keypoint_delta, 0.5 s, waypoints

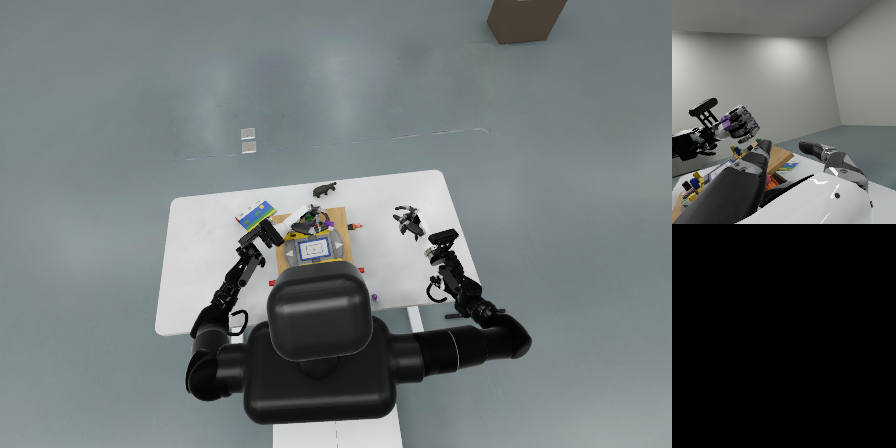R 178 948 574, -88 -32 35, 31 18 93, 25, tips -3 143 198, -3 171 212, -20 118 166, -41 123 160, -62 131 156. L -38 916 519, 97 -8 -24, 20 -33 92, 18, tips 13 122 200, 15 161 215, 27 115 170, 49 119 164, 70 124 158. Camera 1151, -1 87 49, 100 1 0

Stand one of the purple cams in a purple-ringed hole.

R424523416539438509510459483t500501499i499495500m500500500 L500500500496506484503494516r500500500
